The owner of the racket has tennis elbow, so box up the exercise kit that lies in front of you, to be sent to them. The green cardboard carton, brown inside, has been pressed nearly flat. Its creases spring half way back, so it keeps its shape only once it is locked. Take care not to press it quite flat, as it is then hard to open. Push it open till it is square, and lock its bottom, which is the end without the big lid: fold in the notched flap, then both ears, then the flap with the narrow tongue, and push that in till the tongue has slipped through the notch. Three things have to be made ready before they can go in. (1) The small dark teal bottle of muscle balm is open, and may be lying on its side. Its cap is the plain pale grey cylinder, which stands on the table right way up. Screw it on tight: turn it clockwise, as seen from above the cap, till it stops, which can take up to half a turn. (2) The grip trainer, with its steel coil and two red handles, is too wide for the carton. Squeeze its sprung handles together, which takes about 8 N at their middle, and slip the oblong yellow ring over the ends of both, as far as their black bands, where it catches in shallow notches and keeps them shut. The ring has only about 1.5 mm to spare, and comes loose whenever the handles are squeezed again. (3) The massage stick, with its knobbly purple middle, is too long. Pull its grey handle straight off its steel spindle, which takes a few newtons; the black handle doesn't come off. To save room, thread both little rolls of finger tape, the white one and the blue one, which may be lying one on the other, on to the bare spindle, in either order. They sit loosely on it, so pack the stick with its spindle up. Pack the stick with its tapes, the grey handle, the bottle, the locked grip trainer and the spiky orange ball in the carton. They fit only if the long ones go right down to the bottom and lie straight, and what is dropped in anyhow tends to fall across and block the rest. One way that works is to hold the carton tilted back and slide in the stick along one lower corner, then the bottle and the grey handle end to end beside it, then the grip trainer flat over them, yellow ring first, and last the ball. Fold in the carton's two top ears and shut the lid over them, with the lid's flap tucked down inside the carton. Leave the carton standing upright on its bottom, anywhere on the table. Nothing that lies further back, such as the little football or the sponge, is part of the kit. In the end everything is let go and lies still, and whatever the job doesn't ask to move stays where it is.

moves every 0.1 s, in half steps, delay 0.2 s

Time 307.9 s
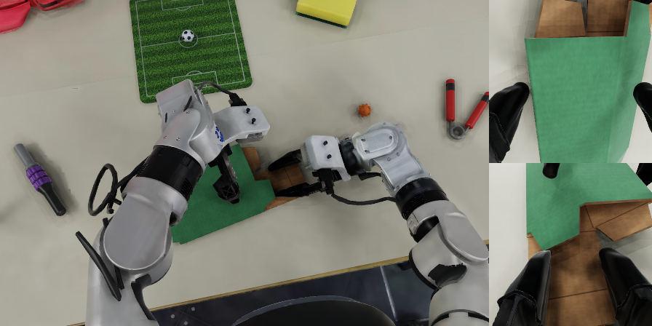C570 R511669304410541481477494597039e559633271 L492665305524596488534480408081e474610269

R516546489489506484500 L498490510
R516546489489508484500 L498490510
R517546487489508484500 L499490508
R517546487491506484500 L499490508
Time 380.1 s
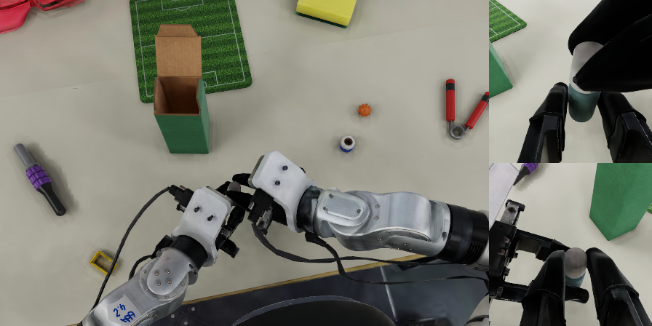C570 R494646295419544539545504589018e575621267 L498656297548538579585502448019e442637230

R504504501 L500504498
R504504501 L500504498
R504504501 L500504498
R504504501 L500502498
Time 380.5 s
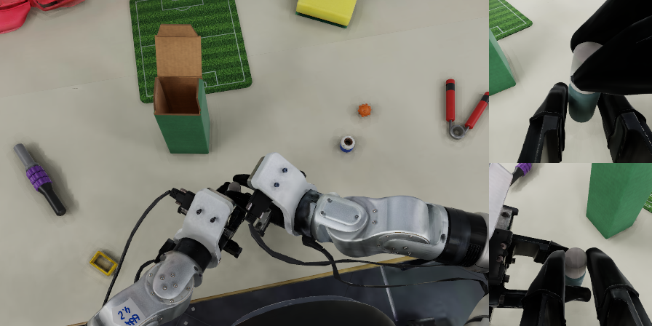C570 R494646295420545541548504588018e575622267 L498656297546538580586502449019e443638230

R504504501 L500502498
R504504501 L500504498
R504504501 L500504498
R502504500
R502502500
R502502500 L500504498
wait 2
R502502502500500500514
R502502502502500500510
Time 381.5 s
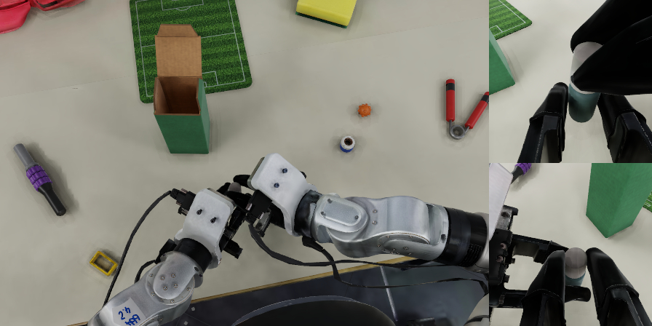C570 R494647295421545541548504588018e575622267 L498656297546538580586502449019e443638230

R502500502502500500506
R496494501 L500504498
R494494499 L500504498
R494494499 L500504498
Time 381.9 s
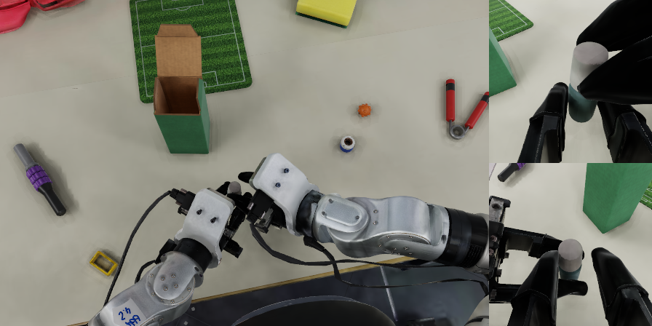C570 R496648295422546542549503587027e575622267 L498656297546537581587503450019e443638230

R494492499502484502500 L503504496498516500490
R493488497502468502500 L503504496498530500490
R494488499504460503500 L500502500500538502490
R494490499504458503500 L496504501500538502490
R492492499504456503500 L496504499498540502490
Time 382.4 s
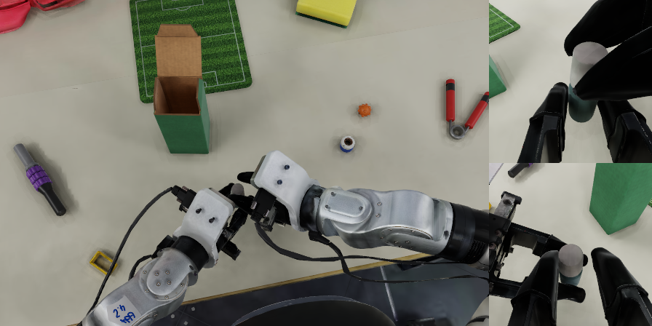C570 R496648295417547530536504593027e575620267 L499656296558537573578502437019e441636231

R494490499506456503500 L494506499498540502490
R494492499506456503500 L494506499495540503490
R494492499505456505500 L492508499495538503490
R494492499506456503500 L490508500497538504490
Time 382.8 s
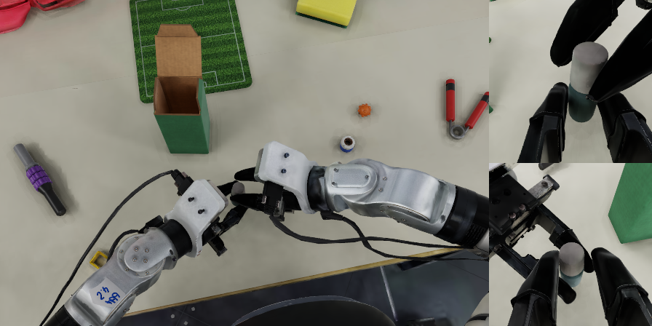C570 R496648295412547509512503599027e574618269 L500655296575537555559501419019e439632234

R496492499506456503500 L490508500497538504490
R496490497506456503500 L492506500498540502490
R496492497506456503500 L494506499496540501490
R498492500506456501500 L492506500496538501490
